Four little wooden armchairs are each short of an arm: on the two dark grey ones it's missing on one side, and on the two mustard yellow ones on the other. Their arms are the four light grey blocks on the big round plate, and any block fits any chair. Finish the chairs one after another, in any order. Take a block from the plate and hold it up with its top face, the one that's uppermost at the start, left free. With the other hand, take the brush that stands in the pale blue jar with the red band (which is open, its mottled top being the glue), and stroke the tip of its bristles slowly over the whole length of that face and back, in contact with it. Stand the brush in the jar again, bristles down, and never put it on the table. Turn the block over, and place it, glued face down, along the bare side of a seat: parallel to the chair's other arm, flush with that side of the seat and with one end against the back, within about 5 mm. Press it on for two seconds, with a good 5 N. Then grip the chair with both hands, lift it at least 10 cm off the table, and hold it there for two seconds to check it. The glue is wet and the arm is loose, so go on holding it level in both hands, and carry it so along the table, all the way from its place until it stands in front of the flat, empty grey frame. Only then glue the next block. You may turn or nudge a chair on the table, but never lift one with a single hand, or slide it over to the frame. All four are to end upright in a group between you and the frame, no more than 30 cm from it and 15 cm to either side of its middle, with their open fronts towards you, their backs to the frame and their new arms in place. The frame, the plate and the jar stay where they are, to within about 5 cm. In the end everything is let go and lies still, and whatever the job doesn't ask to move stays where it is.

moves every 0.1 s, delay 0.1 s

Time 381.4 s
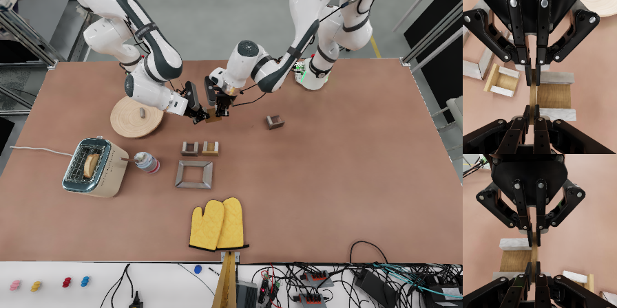C569 R467685371561578514521501402010e376565443 L478686374465593493480499598010e591572433

R462501491499509498491 L463503487500508497490
R458501490499510498491 L459503485500508497490
R455501489499510498491 L457504484500509497490
R462501490499509498491 L463503486499508497490
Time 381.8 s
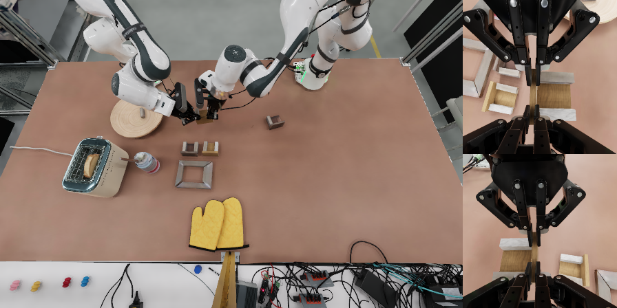C569 R456685369562578510514502401010e371563446 L468686372464593496487499599010e585578428

R458502489498510498491 L459505484499508498490
R455503489498510498491 L456506484499509498490
R463502490498509498491 L464505486499507497490
R463510490498509498491 L464513485499507497490
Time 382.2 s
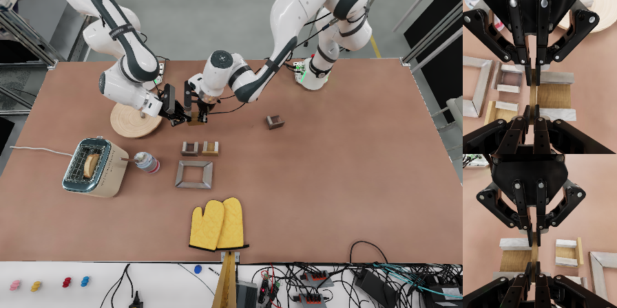C569 R445686368562578506507502400010e367562448 L457687369464593499494499600010e578585424

R465517489498509498491 L466520485499507497490
R473516490498507498491 L474520487499505497490
R480521491498505498491 L482525488499504497490
R488524492498504498491 L490527489499502497490
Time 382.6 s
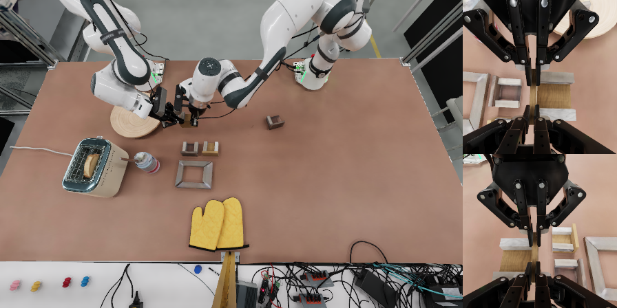C569 R437690367563578502501501400010e364562449 L448691367464593501500499600010e572593420

R495525491498504498491 L496529490499501497490
R498523491499503499491 L499526489499500497490
R499521490 L500525489498500497490
R499519489 L501523488498500498490
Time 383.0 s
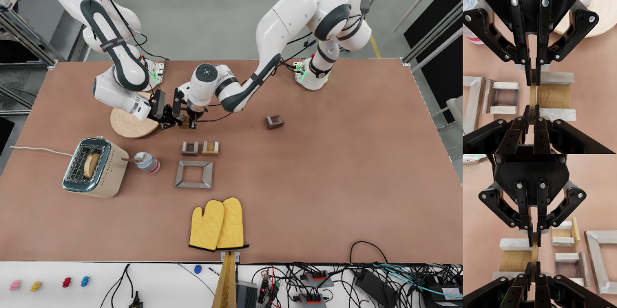C569 R434695367564577501500501400010e366562447 L446696368464593503502498600010e569597419

R500518488 L502521487498500498490
R501517488 L502520487498500498490
R501517488 L503520487498499498490
R501517488 L503520487498499498490
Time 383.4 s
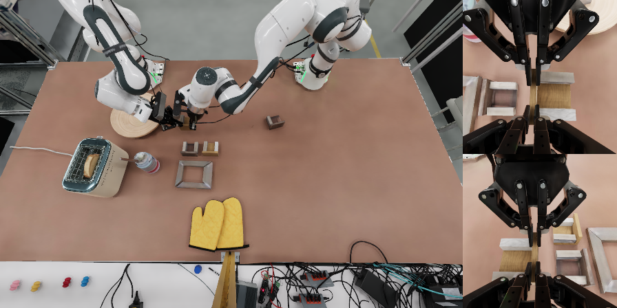C569 R434698368564577501500501400010e368563444 L445699368464593503502498600010e568598418

R501517488 L503520487498499498490
R501514488 L503517487498499498490
R502511488 L503514487498500497490
R502509489 L503512488498500497490
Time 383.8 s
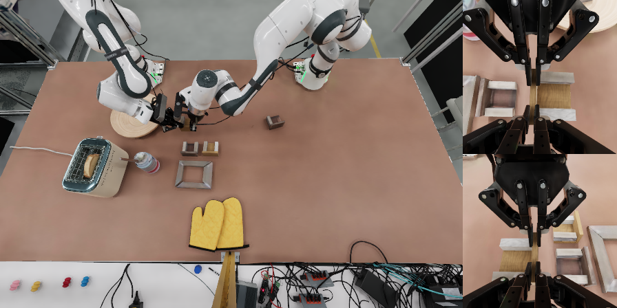C569 R434701367564577501500501400010e369564443 L445702368464593503502498600010e568600418

R502507489 L503511488498500497490
R501507489 L503510488498500497490
R501507489 L503510488498500497490
R501507490 L503510488498500497490
R501507490 L503510489498500497490
R501516488 L503519488498500497490
R501525487 L503528486498500497490
R501534486498502499491 L502537485498500497490
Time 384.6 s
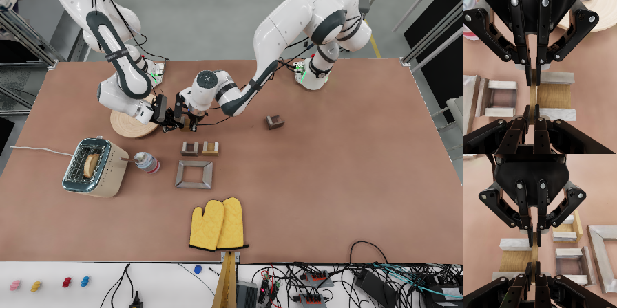C569 R434701367564576501500501400010e370564441 L445702368464593503502498600010e568600418

R501540485 L502542485498500497490
R501534486 L502536485498500497490
R501532486498501499491 L502534486498500497490
R501528486 L501529486498501498490
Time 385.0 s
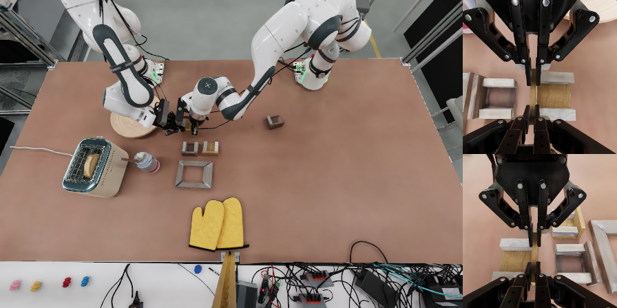C569 R434709366565576500499501400010e375566436 L445710367465594503503498600010e566604417

R500526486 L501527486497501498490
R500521487 L500522487497500498490
R499519488 L500520488498500498490
R499518489 L500518489
